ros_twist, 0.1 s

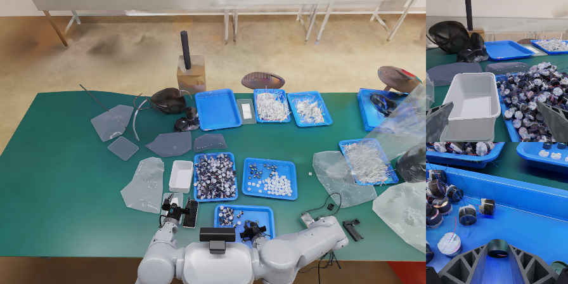R 263 -168 19, 76 21 -62, 27 -96 0, 18. L 350 189 187, 95 -16 -26, -16 -99 2, 83. Camera -105 2 1368, 56 2 -83, 1 -100 -1

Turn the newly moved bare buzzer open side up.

right_twist: {linear: {x: 0.017, y: -0.007, z: 0.102}, angular: {x: -0.04, y: 0.17, z: -0.02}}
right_gripper: {position: 0.011}
left_twist: {linear: {x: 0.000, y: 0.000, z: 0.000}, angular: {x: 0.00, y: 0.00, z: 0.00}}
left_gripper: {position: 0.083}
